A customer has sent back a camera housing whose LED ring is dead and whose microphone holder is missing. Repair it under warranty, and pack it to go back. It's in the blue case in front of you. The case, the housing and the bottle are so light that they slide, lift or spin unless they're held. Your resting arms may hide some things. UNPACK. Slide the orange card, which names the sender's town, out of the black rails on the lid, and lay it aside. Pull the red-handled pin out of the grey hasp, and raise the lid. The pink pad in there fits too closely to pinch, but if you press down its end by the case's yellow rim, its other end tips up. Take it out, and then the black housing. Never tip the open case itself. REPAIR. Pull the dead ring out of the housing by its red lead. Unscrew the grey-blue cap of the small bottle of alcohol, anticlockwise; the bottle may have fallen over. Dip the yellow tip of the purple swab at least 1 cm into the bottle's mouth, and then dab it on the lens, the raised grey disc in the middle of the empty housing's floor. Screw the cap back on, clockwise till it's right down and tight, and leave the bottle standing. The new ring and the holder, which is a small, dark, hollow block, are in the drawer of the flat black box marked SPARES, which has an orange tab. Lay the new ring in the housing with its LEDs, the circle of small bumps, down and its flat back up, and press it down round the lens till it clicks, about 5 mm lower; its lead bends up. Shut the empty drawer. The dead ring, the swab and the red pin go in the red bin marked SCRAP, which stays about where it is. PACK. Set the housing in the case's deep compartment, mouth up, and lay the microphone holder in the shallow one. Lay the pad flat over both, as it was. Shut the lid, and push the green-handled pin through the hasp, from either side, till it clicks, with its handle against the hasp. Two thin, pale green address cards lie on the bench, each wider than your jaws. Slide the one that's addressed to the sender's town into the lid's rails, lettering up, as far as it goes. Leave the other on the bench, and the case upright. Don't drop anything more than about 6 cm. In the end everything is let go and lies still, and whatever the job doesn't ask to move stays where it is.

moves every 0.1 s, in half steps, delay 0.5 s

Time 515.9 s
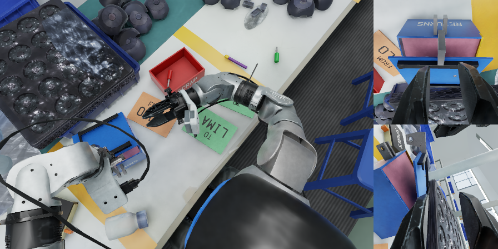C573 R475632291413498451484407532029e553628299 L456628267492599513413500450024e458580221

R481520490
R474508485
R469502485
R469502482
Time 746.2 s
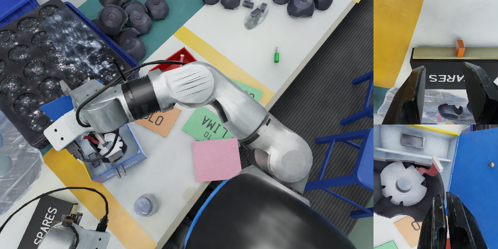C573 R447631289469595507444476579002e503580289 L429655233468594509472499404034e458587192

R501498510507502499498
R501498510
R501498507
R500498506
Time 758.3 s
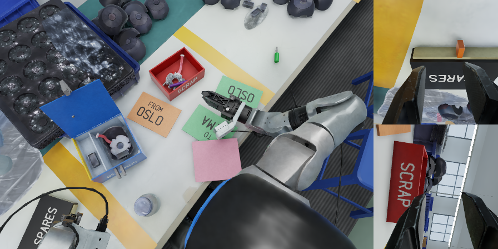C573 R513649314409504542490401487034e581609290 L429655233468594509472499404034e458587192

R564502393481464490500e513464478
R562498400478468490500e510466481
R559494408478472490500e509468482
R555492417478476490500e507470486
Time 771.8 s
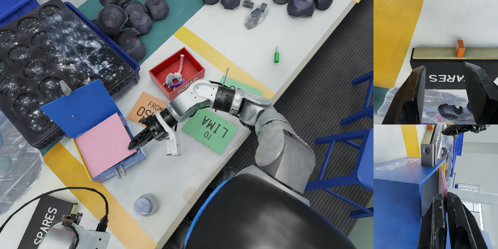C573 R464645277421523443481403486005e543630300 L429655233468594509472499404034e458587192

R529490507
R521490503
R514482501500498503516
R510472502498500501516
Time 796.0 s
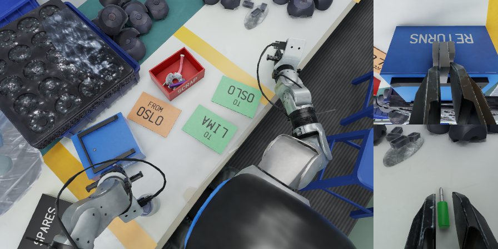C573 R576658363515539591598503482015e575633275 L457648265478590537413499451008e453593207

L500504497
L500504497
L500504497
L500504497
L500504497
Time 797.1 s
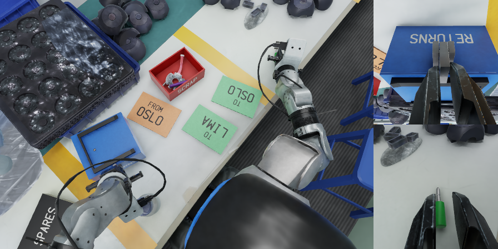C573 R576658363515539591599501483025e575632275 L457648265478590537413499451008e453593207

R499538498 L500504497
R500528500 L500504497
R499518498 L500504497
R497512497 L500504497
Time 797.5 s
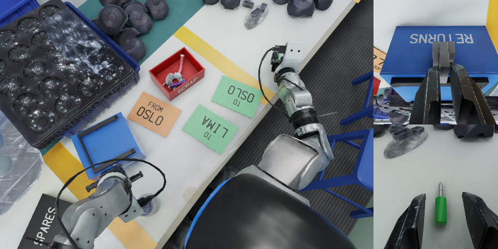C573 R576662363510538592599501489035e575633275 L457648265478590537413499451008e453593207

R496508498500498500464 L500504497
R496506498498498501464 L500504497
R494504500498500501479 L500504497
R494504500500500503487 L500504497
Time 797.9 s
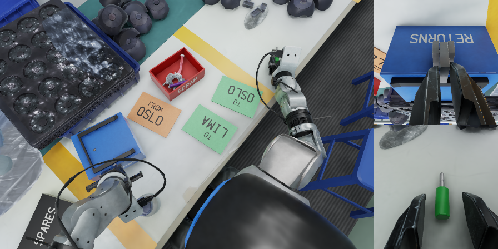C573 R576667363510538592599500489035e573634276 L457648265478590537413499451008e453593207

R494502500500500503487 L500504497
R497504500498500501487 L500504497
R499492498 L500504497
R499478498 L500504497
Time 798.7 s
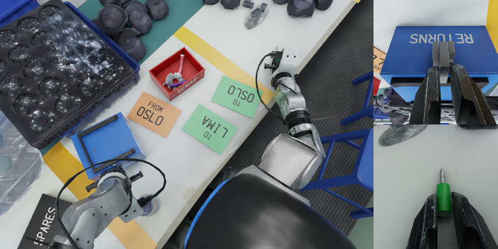C573 R576668363509539592599500490013e573634276 L457648265478590537413499451008e453593207

R504460502 L500504497
R503466503 L500504497
R499468498 L500504497
R496466495 L500504497
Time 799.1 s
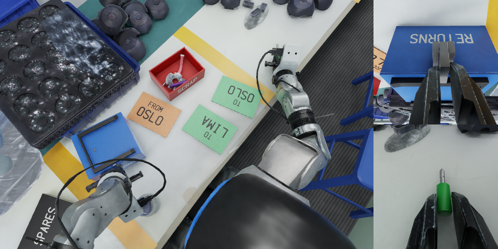C573 R575663363509539591600500490013e575633275 L457648265478590537413499451008e453593207

R494462492 L500504497
R494464492 L500504497
R497476497 L500504497
R503486500 L500504497
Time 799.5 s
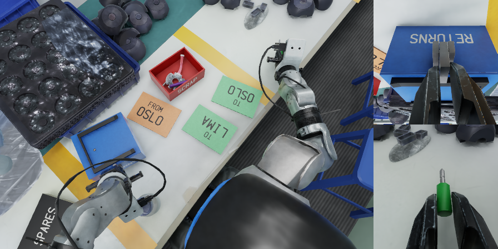C573 R575657363509539591600500490013e577631275 L457648265478590537413499451008e453593207

R507492502 L500504497
R507492502 L500504497
R507492502 L500504497
R507492502 L500504497
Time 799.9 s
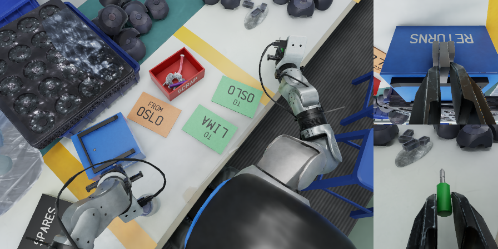C573 R573653361509539592600500490013e578630274 L457648265478590537413499451008e453593207

R506494500 L500504497
R503496500 L500504497
L500504497
L500504497
L500504497
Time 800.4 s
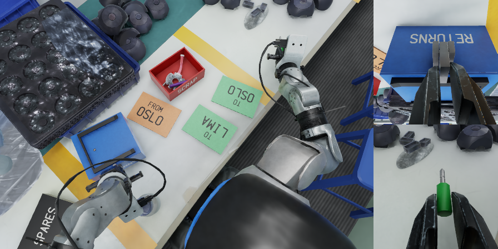C573 R573652361509539592600500490013e578630274 L457648265478590537413499451008e453593207

L500504497
L500504497
R497500500502498499490e500500500 L500504497
R488500502502494496490e500500500 L500504497
R474498504505488490490e498502501 L500504497
R456498503507480484490e497502503 L500504497
R439494505510474478490e495504504 L500504497
R420492502514466473490e494504505 L500504497
R404490498517460470490e494504505 L500504497
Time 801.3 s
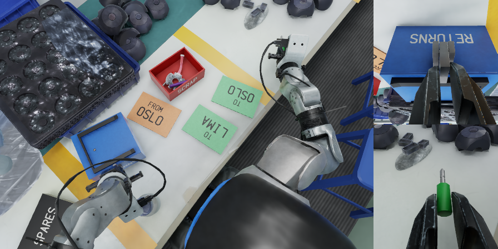C573 R573652361509538592599500490013e578630274 L457648265478590537413499451008e453593207

R387490491520452468490e492504506 L500504497
R371492481522446468490e492506506 L500504497
R357492467524440466490e492506506 L500504497
R345492451527434467490e491506508 L500504497
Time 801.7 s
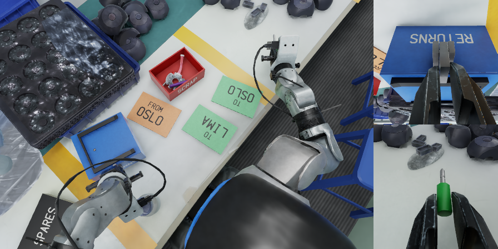C573 R567651362503534594600490501013e578630274 L457648265478590537413499451008e453593207

R337494431530428467490e490506506 L500504497
R334498410529424470490e490506506 L500504497
R335500389532422473490e490506506 L500504497
R340502371532420476490e490506506 L500504497
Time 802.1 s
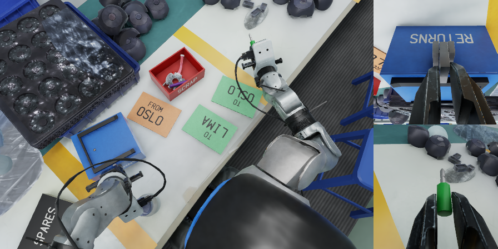C573 R545649360478524594590468530013e577631275 L457648265478590537413499451008e453593207

R350506352532418478490e490506506 L500504497
R367508337530418480490e491506505 L500504497
R386510326528420484490e490506503 L500504497
R407508322527422485490e491506502 L500504497
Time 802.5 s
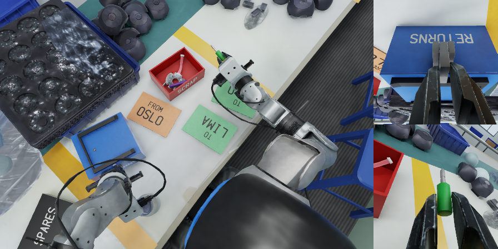C573 R521648349447517583567447553013e576631276 L457648265478590537413499451008e453593207

R426510324525424489490e491506502 L500504497
R444508329525430492490e491506502 L500504497
R461510339522436495490e491506502 L500504497
R475508353519442494490e493504504 L500504497
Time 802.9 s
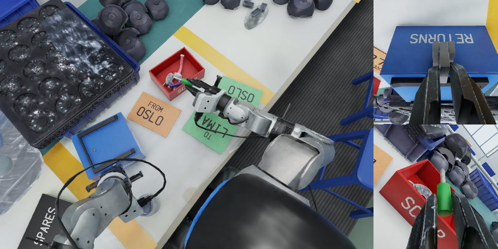C573 R495649321414514549525427564013e575632277 L457648265478590537413499451008e453593207

R485506371516450497490e494504502 L500504497
R493504393512458498490e493504501 L500504497
R497502416507468499490e494504500 L500504497
R498500442503478500490e494504500 L500504497
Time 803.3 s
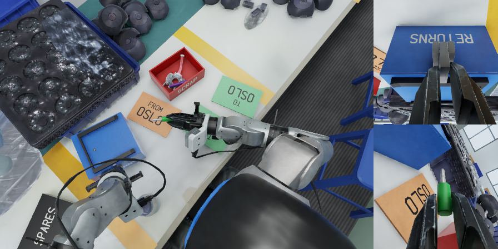C573 R485651294402515512494417555013e574632278 L457648265478590537413499451008e453593207

R496498464501488502490e496504498 L500504497
R496496477497492503490 L500504497
R496496483497494503490 L500504497
R496496483496496501490 L500504497
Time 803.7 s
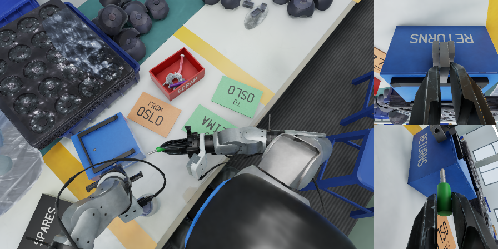C573 R483653278402518492480413544013e573633278 L457648265478590537413499451008e453593207

R496498485496496501490 L500504497
R496498485496496501490 L500504497
R498498488 L500504497
R499498493 L500504497
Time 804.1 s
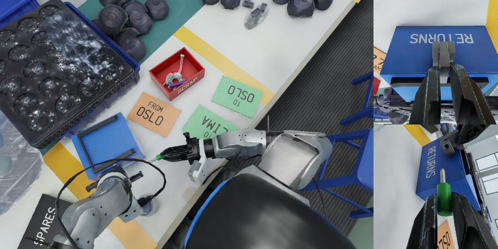C573 R483653274403519486477411540013e573633278 L457648265478590537413499451008e453593207

R499498496 L500504497
L500504497
L500504497
L500504497
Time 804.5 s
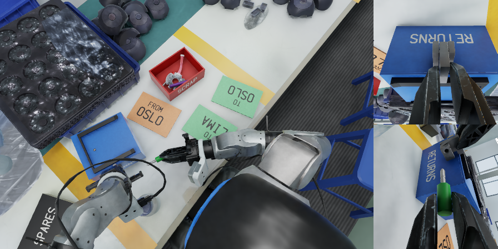C573 R483653273403518485477412541013e573633279 L457648265478590537413499451008e453593207

L500504497
L500504497
R490500498 L500504497
R482500497500502500490 L500504497
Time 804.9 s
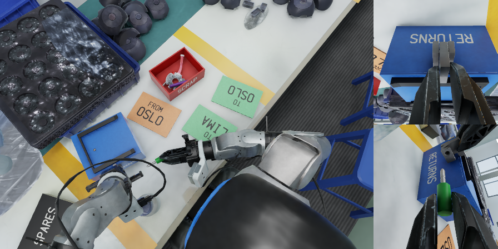C573 R483653272403518484477412542013e572633278 L457648265478590537413499451008e453593207

R477502498 L500504497
R480506498 L500504497
R483506499 L500504497
R484506500502502499490 L500504497
R487506500 L500504497
R489506499 L500504497
R490506501 L500504497
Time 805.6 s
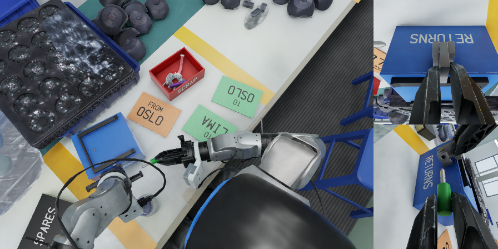C573 R480651272403517484478412542013e570635278 L457648265478590537413499451008e453593207

R490504501 L500504497
R490504501502502499490 L500504497
R490504501 L500504497
R490504501 L500504497
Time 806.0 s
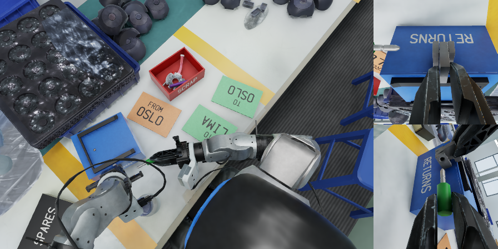C573 R476652271403517485479412543013e568637278 L457648265478590537413499451008e453593207

R490506501 L500504497
R489504499 L500504497
R490504498503502497490 L500504497
R492504499 L500504497
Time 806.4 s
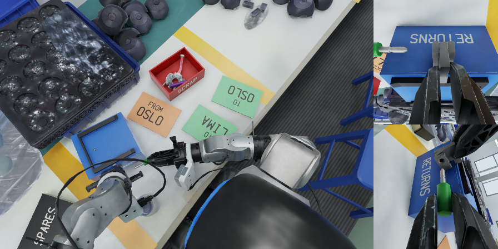C573 R475651271402516486479412543013e566638277 L457648265478590537413499451008e453593207

R490504501 L500504497
R489500499 L500504497
R490502501 L500504497
R494504500 L500504497
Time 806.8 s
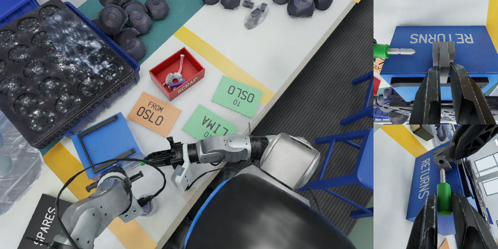C573 R473652271402517486479413544013e564639277 L457648265478590537413499451008e453593207

R497504500 L500504497
L500504497
L500504497
L500504497
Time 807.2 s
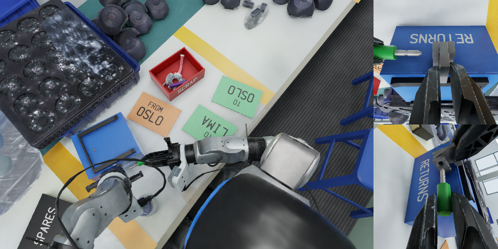C573 R471651270402517486479413544013e563640277 L457648265478590537413499451008e453593207

L500504497
L500504497
L500504497
L500504497
L500504497
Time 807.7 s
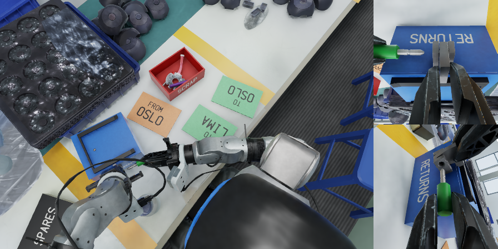C573 R471652270402518487478412543013e562640277 L457648265478590537413499451008e453593207

L500504497
L500504497
L500504497
R496500498 L500504497
R492498494 L500504497
R487500490 L500504497
R485500492 L500504497
R485500492 L500504497
R492502494 L500504497
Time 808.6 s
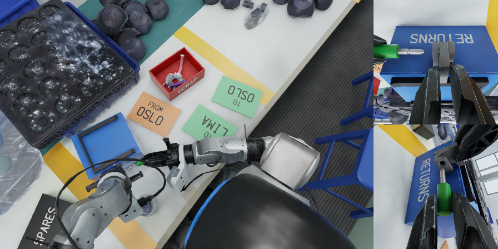C573 R471652270403518487478412542013e562640277 L457648265478590537413499451008e453593207

R492502494 L500504497
R490500495 L500504497
R489500493 L500504497
R489500493 L500504497
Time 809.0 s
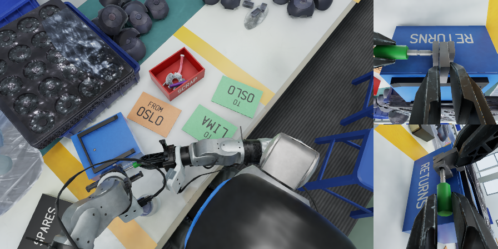C573 R468652269403518487478412542013e560641276 L457648265478590537413499451008e453593207

R490500495 L500504497
R490500495 L500504497
R490500495 L500504497
R489500493 L500504497
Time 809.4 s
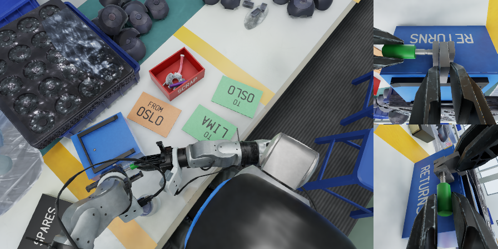C573 R467652268403518487478412542013e558642276 L457648265478590537413499451008e453593207

R492498494 L500504497
R492500494 L500504497
R490498495 L500504497
R489498493 L500504497
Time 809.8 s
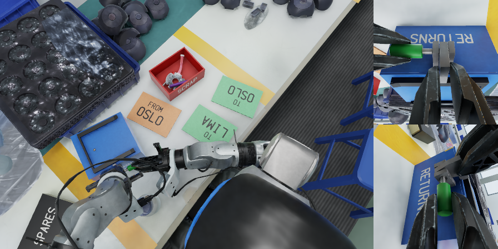C573 R465652267403518487478412542013e557642275 L457648265478590537413499451008e453593207

R489500493 L500504497
R492500494 L500504497
R495500494 L502504496
R496498495 L505504496
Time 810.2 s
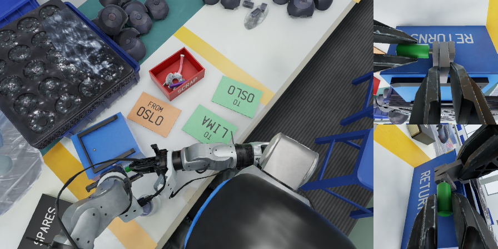C573 R463652266403518487478412542013e555643275 L457648265478590537413499451008e453593207

R498498494 L505504496
R498498494 L503504497
R499498496 L504502499
L504502499
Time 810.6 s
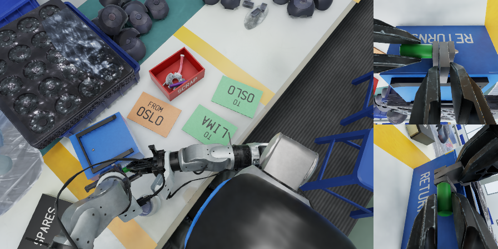C573 R462652266402518487478412542013e554643274 L456648265477590537413499450008e453593207

R499498496 L504502499
R499498496 L504502499
L504502499
L504502499
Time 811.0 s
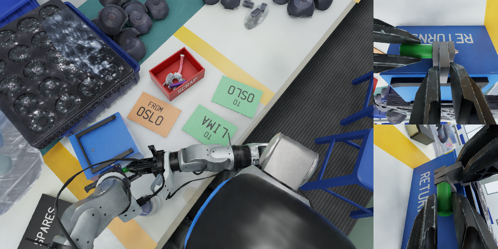C573 R462652266402518488478412542013e554643274 L456648265477590537414499450008e453593207

L504502499
L504502499
L504502499
R499500496498498501514 L504502499
R499498496498498501513 L504502499
R500498497498500501510 L504502499
R501500504 L504502499
R501500504 L504502499
L504502499
hold
R510498505500500500525
R518498506500500500525
